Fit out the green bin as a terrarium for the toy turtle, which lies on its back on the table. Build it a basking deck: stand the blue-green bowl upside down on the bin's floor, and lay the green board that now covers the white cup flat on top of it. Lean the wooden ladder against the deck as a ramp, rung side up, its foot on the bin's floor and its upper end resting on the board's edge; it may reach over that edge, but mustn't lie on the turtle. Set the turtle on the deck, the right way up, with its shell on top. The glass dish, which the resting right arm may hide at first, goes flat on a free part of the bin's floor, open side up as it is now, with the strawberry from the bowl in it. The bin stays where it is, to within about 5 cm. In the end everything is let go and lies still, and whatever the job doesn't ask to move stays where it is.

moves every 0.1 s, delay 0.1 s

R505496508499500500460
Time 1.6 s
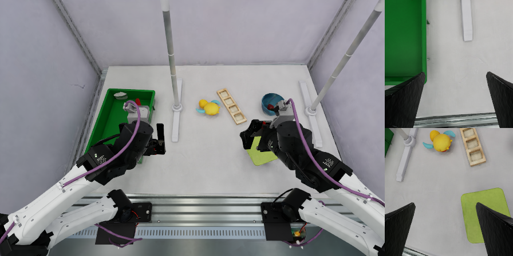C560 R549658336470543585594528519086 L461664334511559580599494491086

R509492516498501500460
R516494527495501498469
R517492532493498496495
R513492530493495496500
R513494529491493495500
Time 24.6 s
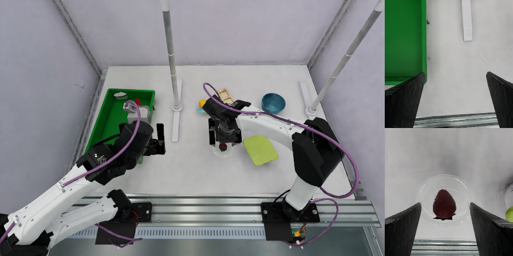C560 R528698344499596527600500503068 L460664334511559580599494491086

R497509507504501500490
R498507506504501500490
R499506506504500500490
R500508505503500500490
R500509504
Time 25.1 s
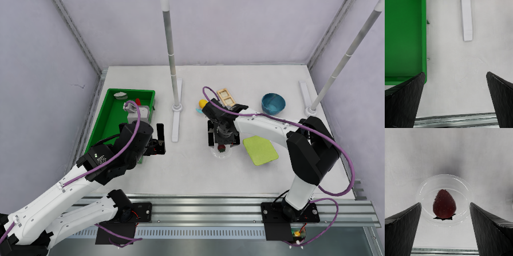C560 R527702345498596528600501502068 L460664334511559580599494491086

R500509504
R501506504
R501503503
R501500503503500499490
R501499503
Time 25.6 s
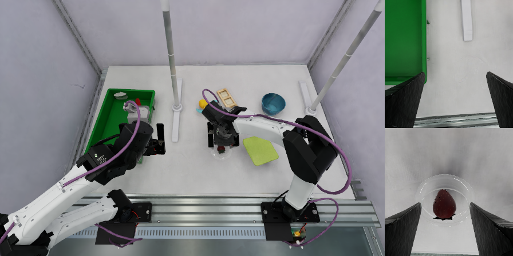C560 R527705345498596528600501502068 L460664334511559580599494491086

R502500503
R502500502
R501499502
hold
R500498501
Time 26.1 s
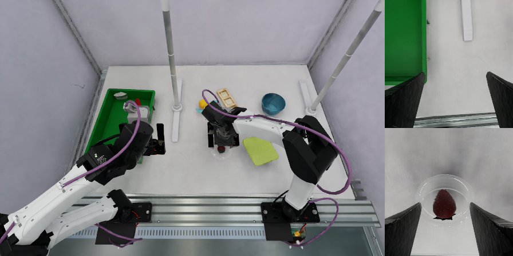C560 R527705345499596530600500502068 L460664334511559580599494491086

R500498501
hold
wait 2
R500501500
R500504501
R500506500
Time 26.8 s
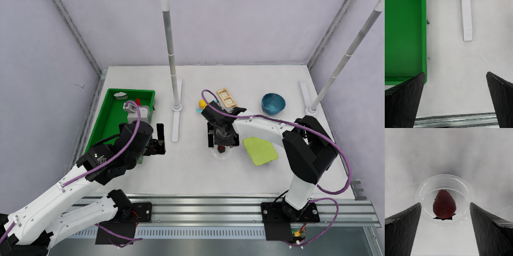C560 R527705346499595530600500502068 L460664334511559580599494491086

R500508500
R500506500
R500505500
R500504500
R500504500
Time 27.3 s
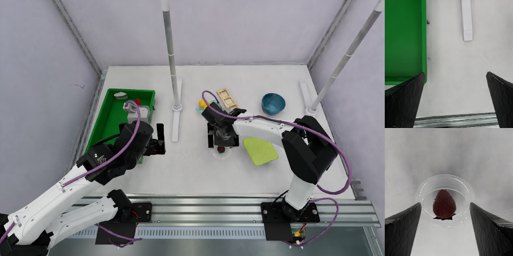C560 R527706346499595531600501502068 L460664334511559580599494491086

R501504499499500500514
R501504499499500500507
R501503499499500500517
R501502499499500500507
R497487502501500502507 L507499500500501500500
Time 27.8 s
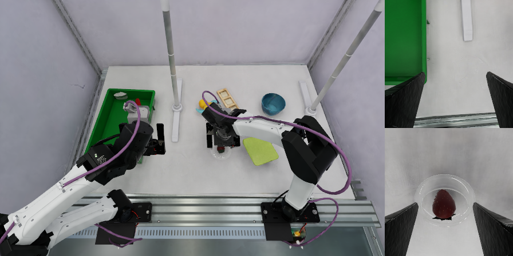C560 R527707346499595531600501502080 L460664334511559580599494491086

R494473504503500504500 L513498501500502499500
R492466505504500505500 L515497501
R493452502505501504500 L525497502499502499500
R495440499505501503500 L535496503499503498500
R498445496504502502500 L533493504500502497500
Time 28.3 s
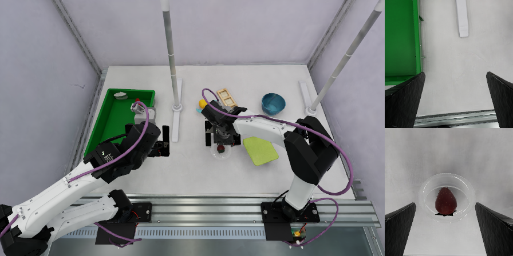C560 R526702346498595532600502502084 L465666333513562577599495487086

R505452501503504498500 L536496503499502497500
R514462506501506493500 L537497502499502497500
R518466510501507490500 L544497502498503498500
R525468519502508489500 L547499501498503499500
R532474524501508488500 L546500501497503499500
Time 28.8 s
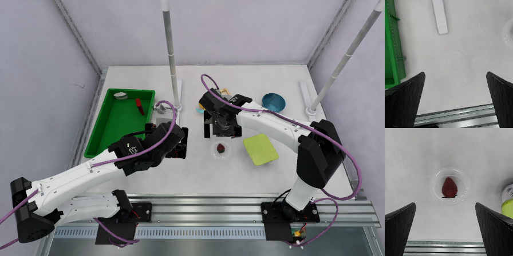C560 R525687349500593537600500500084 L480669332516568572598497480086

R538476530501507487500 L547499500497503498500
R530481522501505490500 L533497502499501497500
R530483522501502491460 L533498501498502497500
R532485522500500491460 L535499500497503498500
R535484530500500491461 L544501499496505499500
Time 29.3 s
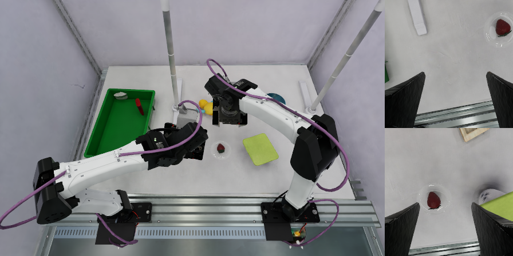C560 R534681359512592538599491491059 L493672332518571568597499476086

R531486526501500492488 L537502497496505499500
R533488525501499492493 L534505497495505499500
R534489523500497492500 L534505498495505499500
R536488529500497492500 L541505499494506499500
R531488525501498494500 L534506497495505499500
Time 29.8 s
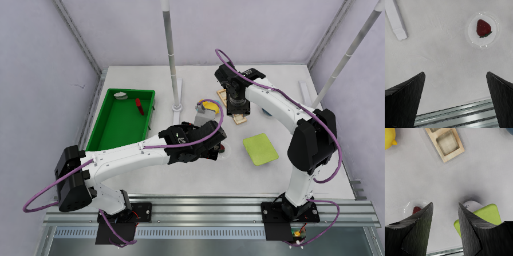C560 R545679369518590538598484491034 L506675332520575563596499470086

R534490524500497494500 L530509500495505500500
R534491523500496494500 L528510503495505500500
R537491529500495494500 L532512508495506500500
R530492525501496495500 L526510507495505500500
R531495526501495496500 L521512507496505500500
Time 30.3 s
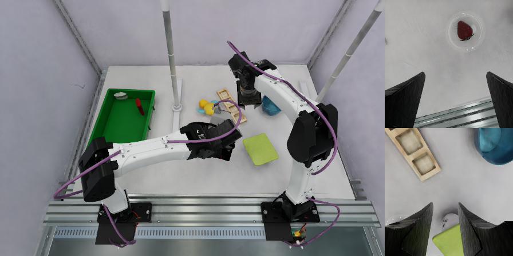C560 R557679378524590537597478492034 L517681332521580556594499466086

R531496526501494496500 L517512508497505500500
R531496530502494497500 L517513511498505499500
R524495526502495498500 L514511510498504499500
R518502520501495499500 L511510508498504499500
R509506515501495500500 L510508507499503499500
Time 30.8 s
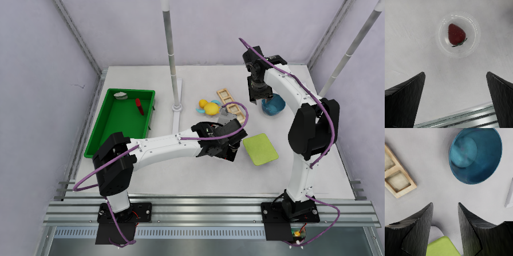C560 R570681385528589536596472495034 L521688334521583552593500462086

R505509513501494500500 L509507507499503499500
R505511511500495501500 L507509506
R506512507499496501500 L506507506499503500500
R505511506499497501500 L505505506
R503510506 L504506505
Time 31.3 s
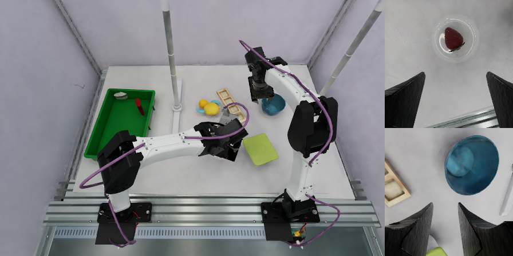C560 R573685389528589537595470499034 L523691335522584550592499461086

R501509506 L504506505
R500510506 L503505505
R501510506 L503506505
R501508505 L502505504
R501505504 L501505503
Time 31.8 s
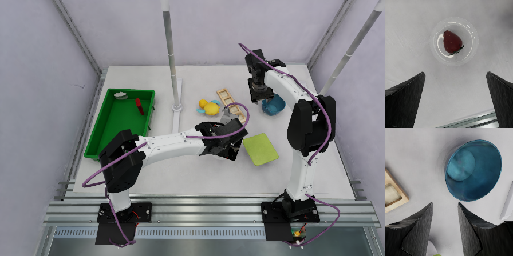C560 R573688390528589537595470500034 L524692336523583550592499460086

R500502503 L501504502
R499501502 L500504502
R500501502 L500504502
R500501502 L500504502
L500504502
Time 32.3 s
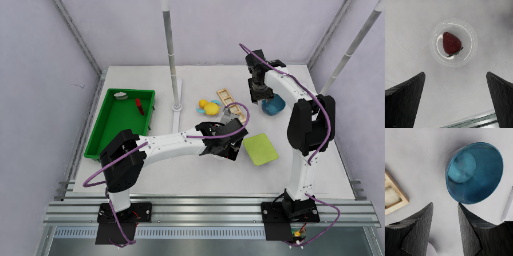C560 R573689390527589537596471501034 L524693337523583550592499460086

L500503501
hold
hold
hold
hold
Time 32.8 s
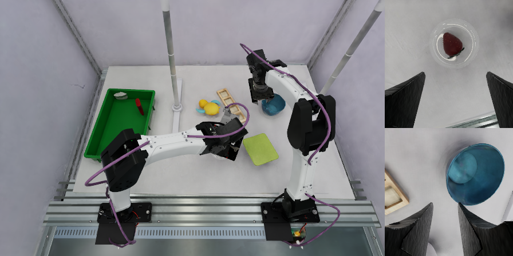C560 R573689391526589537596472501034 L524694337523584549591499459086

L499506502500499501500
L498513503500500502500
L501522509
L502529513
L505528515
L507524515500500499500
L508517512
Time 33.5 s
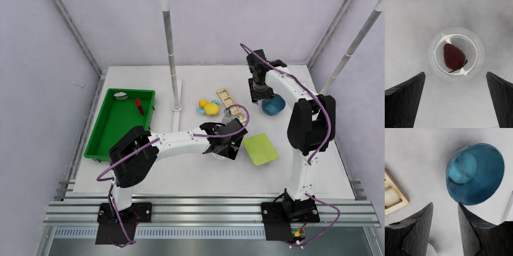C560 R573689391526589537596472501034 L525702341521585549591501459086

L509511511
L506505507
L504502504
L503499502
L502499501
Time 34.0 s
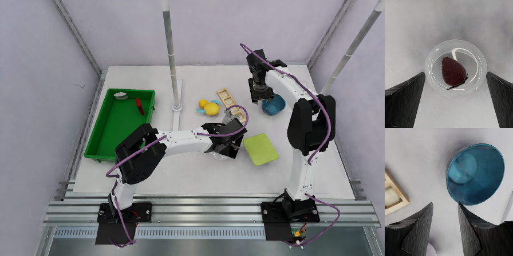C560 R573689391526589537596472501034 L527706344522584549591500459086

hold
hold
hold
hold
L500500500500500500460
L500500501500500500460
